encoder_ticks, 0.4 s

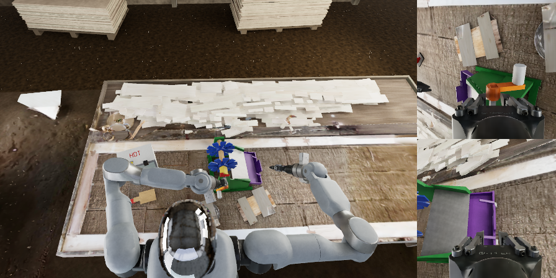R joints 0 4 -59 87 101 -40 -16, 487 -450 176, 48 39 -79, 5 -91 -42, 27. L joints -12 -69 67 -115 25 21 59, 374 -161 216, 29 -46 -84, -8 86 -50, 28. Camera -109 -34 1412, 54 -3 -84, -4 -100 2
2050,2094,1380,3042,3192,1591,1869,27,1908,1266,2807,745,2330,2283,2718,28

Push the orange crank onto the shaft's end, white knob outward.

2050,2094,1380,3042,3192,1591,1869,28,1907,1269,2803,763,2326,2265,2710,0
